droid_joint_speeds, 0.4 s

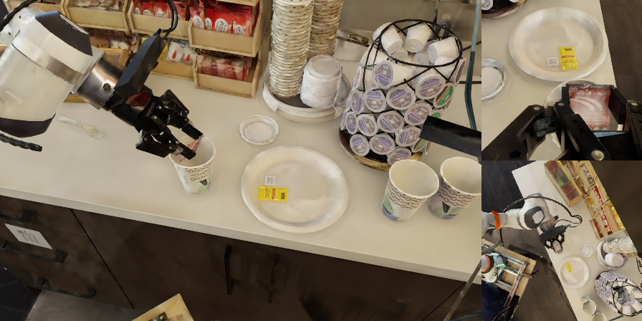R joints -19 7 -19 -133 -56 119 -47, 423 278 141, 56 -52 -65, -68 -73 0, 45. Camera 252 -195 691, 32 55 -77, 86 -51 -1

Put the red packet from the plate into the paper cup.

[0.00, 0.04, 0.00, 0.00, 0.00, 0.02, 0.02, 0.34]
